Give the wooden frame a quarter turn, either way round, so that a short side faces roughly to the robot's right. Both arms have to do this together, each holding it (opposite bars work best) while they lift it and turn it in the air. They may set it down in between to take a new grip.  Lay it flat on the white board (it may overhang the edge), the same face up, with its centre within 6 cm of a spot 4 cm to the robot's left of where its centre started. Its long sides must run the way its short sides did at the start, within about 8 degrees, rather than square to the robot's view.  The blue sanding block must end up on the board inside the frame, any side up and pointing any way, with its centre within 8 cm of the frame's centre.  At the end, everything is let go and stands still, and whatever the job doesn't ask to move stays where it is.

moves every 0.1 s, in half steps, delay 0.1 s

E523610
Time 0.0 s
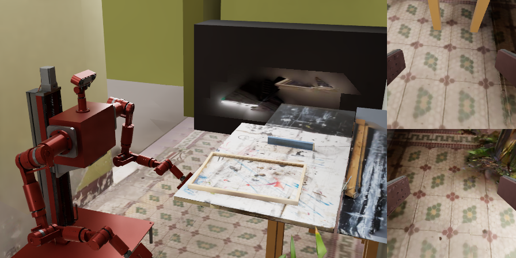C520 R467804606569568476468499405094e349763642 L517817802570568477470499405094e400765845 E501527

R498506501 E523610
R498504501 E509566
R498502500 E501516
R498504500
R498504500
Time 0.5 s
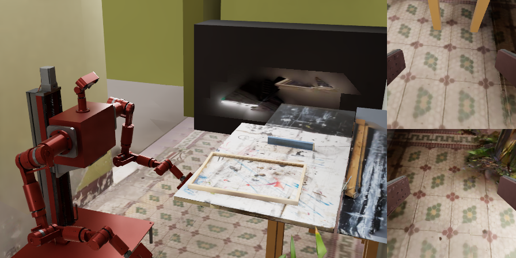C520 R467804606569568476468499405094e347763642 L517817802570568477470499405094e401765847 E505545

R482490492503500497472 L502488518499500502472
R466476486504502493472 L505476536496498507472
R445464478508504490487 L504464559494498510487
R430456474509502487500 L503454573490500511500
R416450469509502487500 L500446584490502509500
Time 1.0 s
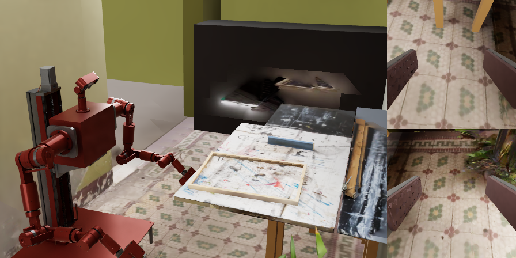C520 R457797602574563478466507406068e336762639 L518809813566571473471491405067e404761860 E505545

R410446468512504489500 L498442591490502509500
R413446472512504491500 L496442592487502507500
R415446473513504493500 L493442590489502505500
R418448475511502495500 L489444589491502504500
R422446476509502496500 L486446586490502502500
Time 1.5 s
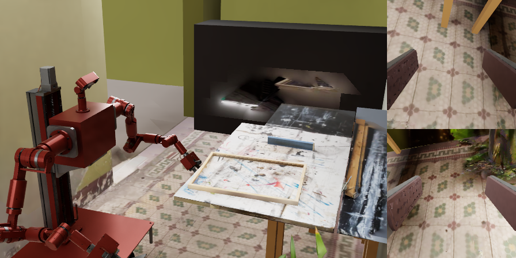C520 R434781595579559483465521409067e314757632 L516793838561571465470479407067e405747887 E505545

R429446478509504496500 L482446585490500500500
R434448481510502498500 L477446584492500500500
R434446481510502500500 L465444583493500498500
R436442481510504500500 L456442581493498498500
R440442484508502500500 L446444575496500499500
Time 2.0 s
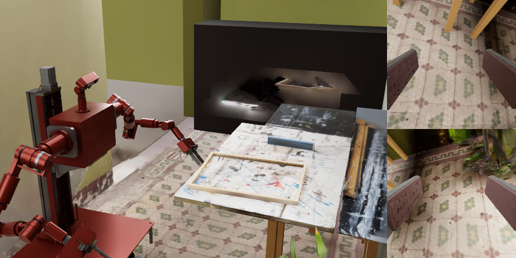C520 R416766589580558486463530412067e298747626 L509777860563567459470473409067e395731903 E505545

R442442483509502502500 L441442568498502499500
R442438483511504501500 L435438561500502500500
R444434481509504502500 L433434556502504500500
R442428483510504506500e467444465 L433428547502504501500
R445422485510504506500e473442457 L435422539502504501500
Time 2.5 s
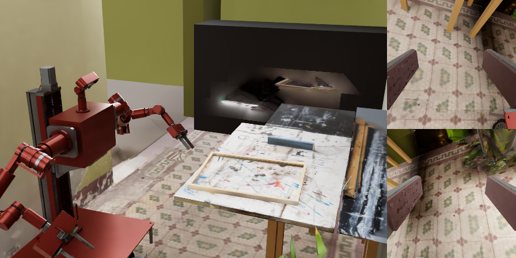C520 R400748585578561489459538417067e289735618 L492759877562567458467474409067e381725905 E505545

R450414488508504508500 L435416530507506502500
R456412490508504508500 L442410523509506502500
R466404494505504511500 L447406511512508505500
R475400500503506514500 L453404501514510507500
R487398507502508518500 L466400488516514506500
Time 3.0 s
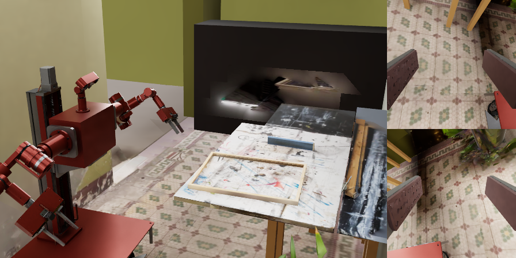C520 R389723583572569490451539422067e289715602 L477734882556573460462481410067e383716909 E505545

R499396511500510518500 L478396477518514508500
R510406516498508519500e565382422 L498406459519518512500
R519412520500508518500e571380437 L518416446520520514500
R522422521499508515500 L533428434520520514500
R527432524497506513500 L545434423517522512500
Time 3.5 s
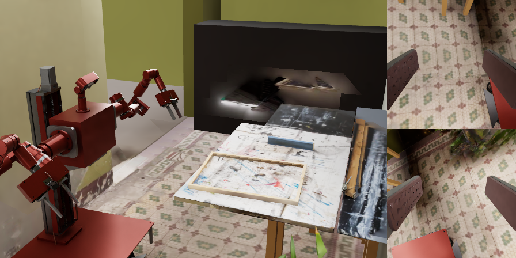C520 R392699588558580485438531428067e303685585 L477710871542584466450490414067e410699914 E505545

R529440528499508513500 L547438421515520511500
R532442531499508513500 L548438416514520509500
R536442537499508515500 L543440415514520507500
R537440544499508515500 L541440416512516505500
R542440556499510515500 L537440413512516505500
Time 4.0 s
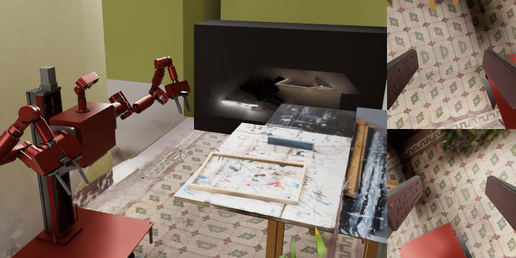C520 R401683597546587481429523434067e322657584 L490694848529591471436495423067e442677902 E505545

R546440563499510513500e580390540 L534440411509516504500e575422418
R542446564499508513500e570402549 L526446420509512502500e557434422
R538450563498510511500 L521450425509512502500
R529464551498508509500 L515462443507510502500
R520474538497504505500 L508474457504506501500
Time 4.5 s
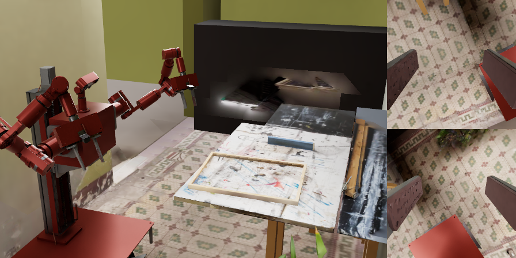C520 R411669612535591476421515441067e339635593 L496680828522594475428499431067e457660885 E505545

R509486520 L503486479
R503496505 L501496496
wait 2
B505499500
B509498500
B514496500
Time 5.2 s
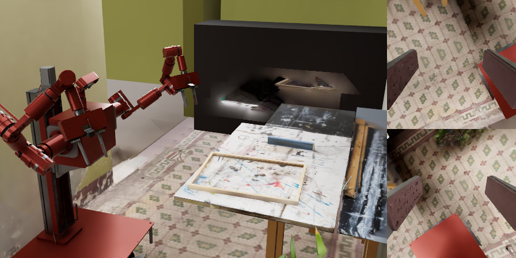C520 R413667615534591476420514441067e344631596 L497679825522594475427499431067e459656880 E505545

B517495500
B518495500
B518495500
B518495500
B518494500
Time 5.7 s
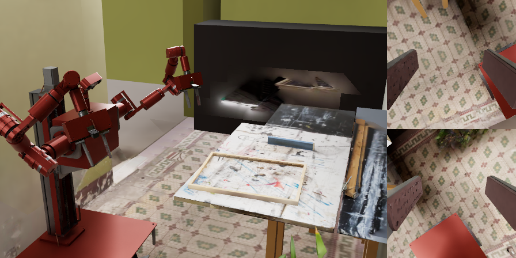C520 R418667612534591476420514441067e349631593 L503679822522594475427499431067e464656877 E505545

B518494499
B517494500
B517495500
B517495500
B518495500
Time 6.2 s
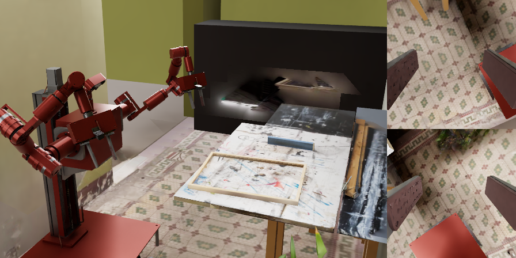C520 R423667608534591476420514441067e354631589 L508679818522594475427499431067e469656874 E505545

B518495500
B518494500
B518494500
B518494500
B518495500
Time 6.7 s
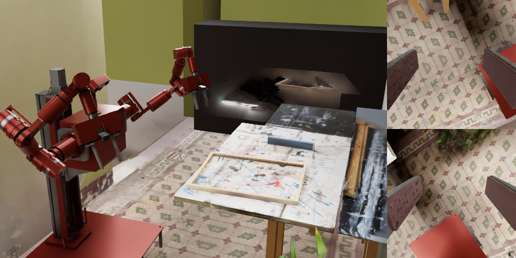C520 R428667605534591476420514441067e359631586 L513679815522594475427499431067e475656870 E505545

B518495500
B517495500
B517494499
B517494500
B518494500
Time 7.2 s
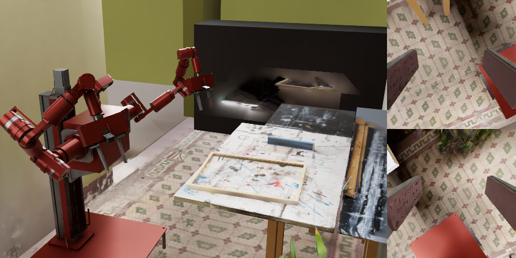C520 R433667601534591476420514441067e364631582 L518679812522594475427499431067e480656867 E505545

B518495500
B518495500
B518495500
B518495500
B518494500
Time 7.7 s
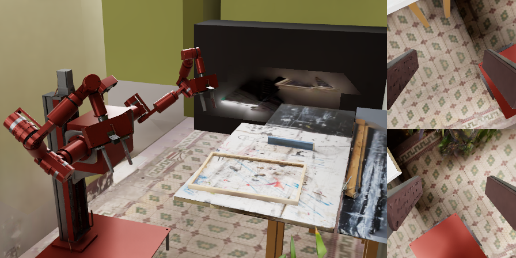C520 R439667598534591476420514441067e370631579 L523679808522594475427499431067e485656864 E505545

B518494500
B518494500
B518495500
B517495500
B517495500
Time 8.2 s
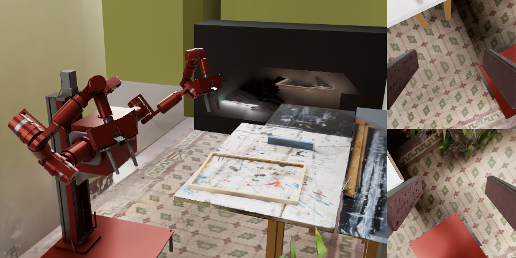C520 R444667594534591476420514441067e375631575 L529679805522594475427499431067e490656860 E505545

B517495499
B518494500
B518494500
B518494500
B518495500
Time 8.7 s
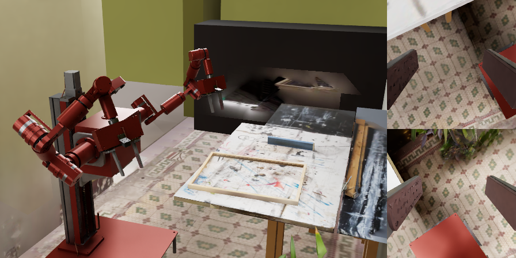C520 R449667591534591476420514441067e380631572 L534679801522594475427499431067e495656857 E505545

B518495500
B518495500
B517495500
B517494500
B517494500
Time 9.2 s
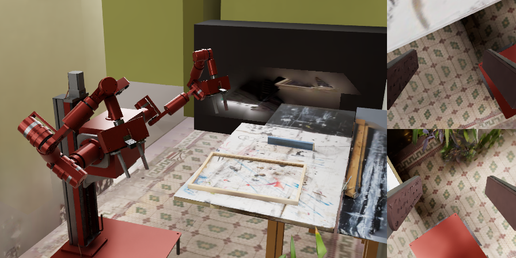C520 R454667587534591476420514441067e385631569 L539679798522594475427499431067e501656853 E505545

B518494500
B518495500
B518495500
B518495500
B518494500
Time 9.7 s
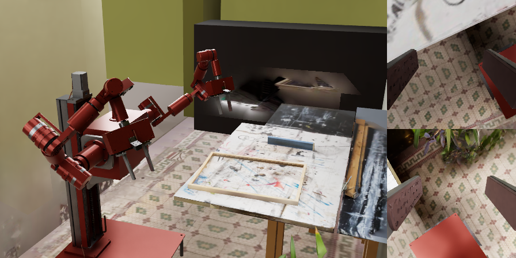C520 R459667584534591476420514441067e390631565 L544679794522594475427499431067e506656850 E505545

B518494499
B518494499
B518495500
B518495500
B518495500
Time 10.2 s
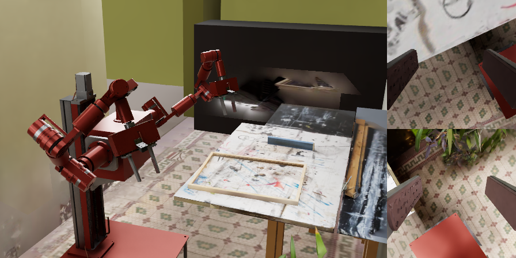C520 R464667580534591476420514441067e395631562 L550679791522594475427499432067e511656846 E505545

B517495500
B517494500
B517494500
B518494500
B518495500
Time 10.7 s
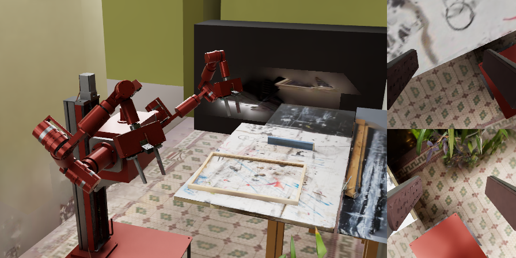C520 R469667577534591476420514441067e401631558 L555679787522594475427499432067e516656843 E505545

B518495500
B518495500
B518495500
B518494500
B518494500
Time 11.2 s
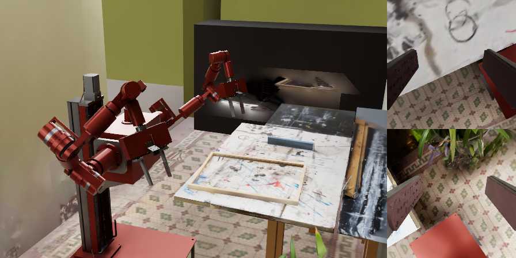C520 R475667573534591476420514441067e406631555 L560679784522594475427499432067e522656839 E505545

B517494500
B517495500
B517495500
B518495500
B518495500
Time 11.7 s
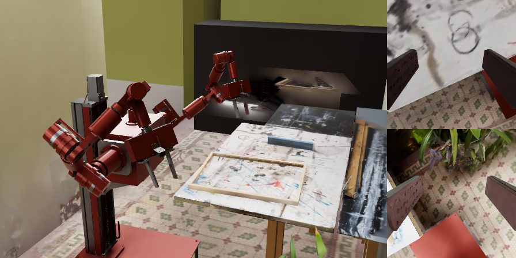C520 R480667570534591476420514441067e411631551 L565679780522594475427499432067e527656836 E505545

B518494500
B518494499
B518494499
B518495500
B518495500
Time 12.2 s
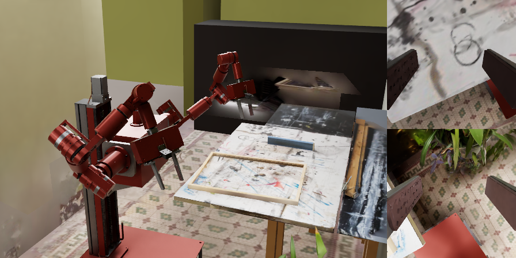C520 R485667566534591475420514441067e416631548 L570679777522594475427499432067e532656832 E505545

B513496500
B508497500
hold
hold
hold
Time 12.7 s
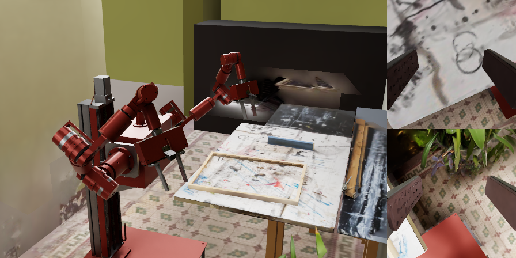C520 R488667565534591475420514441067e419631546 L573679775522594475427499432067e535655829 E505545

hold
L502500491500500502500e502496493
L505498468499496506500e510486475
L509496436500492508500e518472448
L512496406503490512500e523460424
L511498384503486514500e525452399
L509504368505480513500e519454382
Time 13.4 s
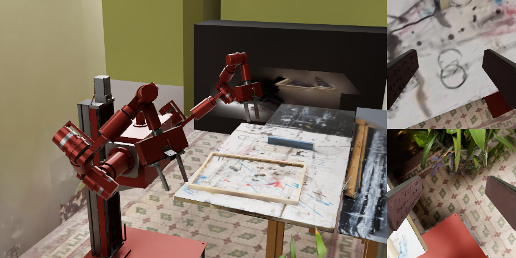C520 R488667565534591476420514441067e419631546 L576678756516596478434494425067e539649813 E505545

L504510357507478511500e510456366
L500516350508476508500e500462356
L496522351509474504500e488468351
L490526358508474500500e477480357
L487528369507476496500e470490369
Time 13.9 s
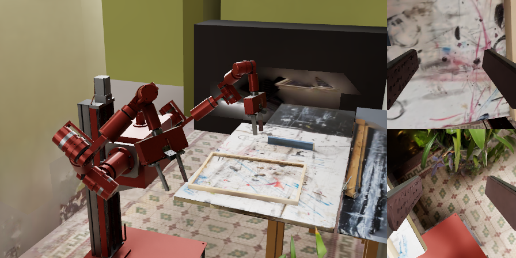C520 R488667565534591475420514441067e419631546 L576682717513598488455495411067e539640779 E505545

L485528388505478495500e466496387
L486524409502482493500e467502409
L488518433502486493500e473504432
L490510461501492496500e484504461
L496504484e495502487
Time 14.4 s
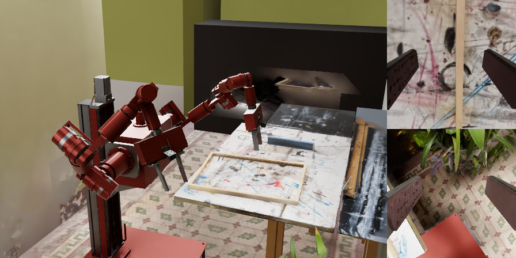C520 R487667564534591475420514442067e419631546 L573688695520598493468500405067e532639756 E505545

hold
hold
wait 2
R518502506498498499500e512496505
R567508522486492493500e542484520
R626518551472482486500e579472544
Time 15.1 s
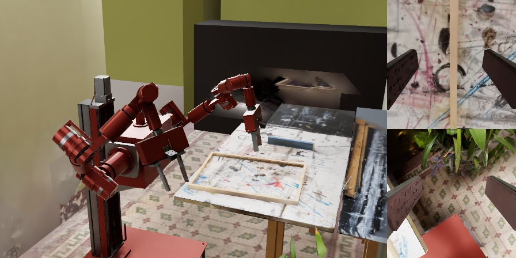C520 R494668566537589472422514440067e425630550 L573688694520598493468500405067e532639755 E505545

R664530589463468483500e609470564
R679546630462454481500e625478580
R665562665468446481500e623492587
R633570679475444483500e610504586
R587566660483450488500e584512572
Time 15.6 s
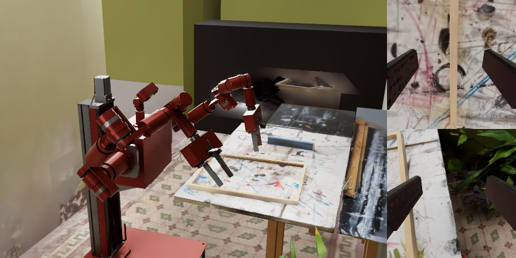C520 R537680602565570470456503410067e449625566 L573688695520598493469500405067e531639755 E505545

R545546606490468494500e551510547
R514518542496488499500e519504520
R501504506
hold
hold
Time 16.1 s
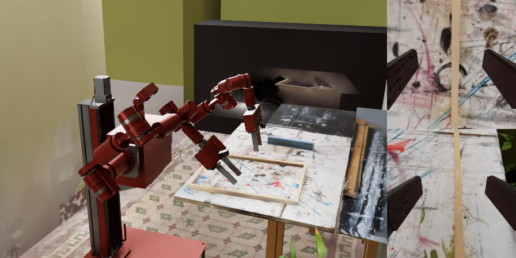C520 R543687617570567477470499405067e460627574 L573688695520598493469500405067e531639755 E505545

hold
R503508495 L499510496
R505518488 L500518492
R505522486502502500471 L500522490500502500471
R505524488502502500471 L500524490500502500471
R508524492500500500486 L501524496500500502486
R511524495 L502524500
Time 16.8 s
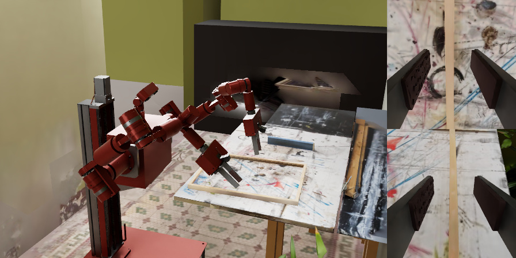C520 R545692614571567477469500405040e461629573 L572693693519598493468500405039e533641755 E505545

R510524498 L504524499
R509522496 L504522499
R508520498 L502518500
R508518498 L502516500
R506514499 L502514500
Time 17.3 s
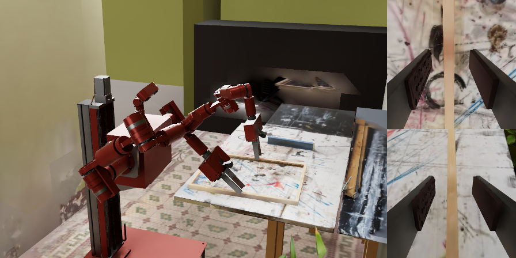C520 R547697613571567477468500405039e463632572 L573699693519598493468499405038e535643756 E505545

R504512499 L502512500
R504508499 L502508500
R502506500 L502506500
R500504500500500500462 L500504500500500500462
R500502500500500500462 L500500500500500498462
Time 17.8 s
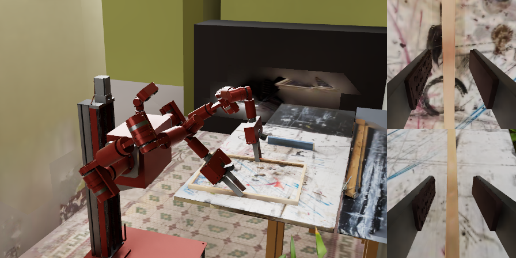C520 R548699612571567477468500405022e464633572 L573701693519598493468500405021e536644757 E505545

R500500500500500500478 L500500500500500498479
R500500498500500500490 L502500501500500500489
R500500500500500500490 L502500501500500500489
R500500500500500500490 L500500500500500500489
R500494500 L500494500
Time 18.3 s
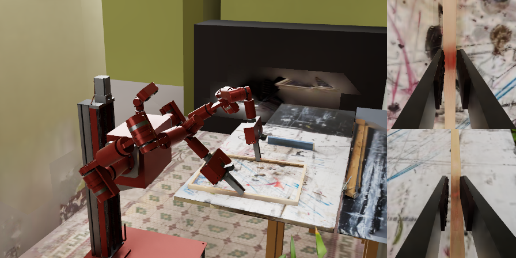C520 R548699613571567477469501405011e464632572 L573701692520598492468499405012e536644757 E505545

R500486500 L500486500
R500474500 L500474500
R500466500 L500466500
R502466500 L500468500
R500470500 L500470500
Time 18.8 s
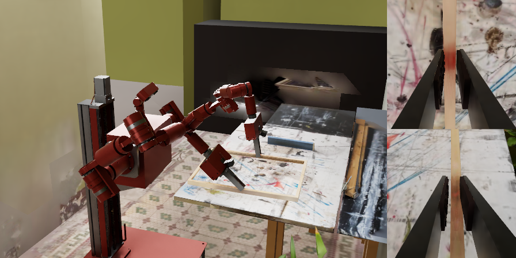C520 R548693613571567477469501405011e463631572 L573695692519598493468499405012e534643755 E505545

R500484498 L500484498
R500496498 L500496498
hold
hold
R506500501500496500490 L497500503500496500490
R512500499500492500490 L491500506500494500490
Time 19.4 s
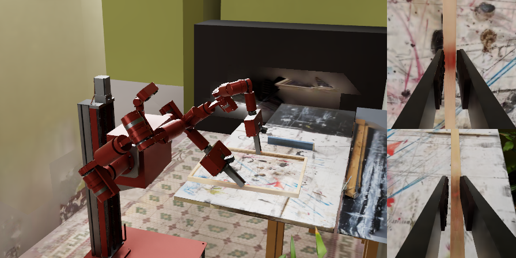C520 R548691613571567478470500405011e462631571 L573693692519598493469499405012e532641754 E505545

R518500498500488500490 L485500508500488500490
R522500497500486500490 L482500509500486500490
R524500498500484500490 L480500509500484500490
R527500500500482500490 L477498508500482500490
R524500498500486500490 L481498507500486500490
